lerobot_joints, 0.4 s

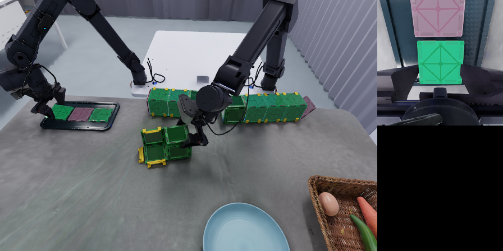R joints -50 112 78 -53 1 41, 239 -575 20, 0 2 -100, 100 1 0, 70. L joints -38 120 88 -21 24 31, 377 -74 77, 16 -65 -74, 97 24 0, 81. Camera 787 -32 560, -69 -3 -73, -5 100 1
{"right_j1.pos": -50.1, "right_j2.pos": 111.9, "right_j3.pos": 77.6, "right_j4.pos": -52.5, "right_j5.pos": 0.9, "right_j6.pos": 40.6, "right_grip.pos": 80, "left_j1.pos": -37.8, "left_j2.pos": 119.8, "left_j3.pos": 88.3, "left_j4.pos": -21.4, "left_j5.pos": 24.0, "left_j6.pos": 31.2, "left_grip.pos": 92}

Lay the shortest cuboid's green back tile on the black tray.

{"right_j1.pos": -50.1, "right_j2.pos": 112.0, "right_j3.pos": 77.8, "right_j4.pos": -52.9, "right_j5.pos": 1.4, "right_j6.pos": 40.0, "right_grip.pos": 61, "left_j1.pos": -37.8, "left_j2.pos": 119.8, "left_j3.pos": 88.3, "left_j4.pos": -21.3, "left_j5.pos": 24.0, "left_j6.pos": 31.2, "left_grip.pos": 61}
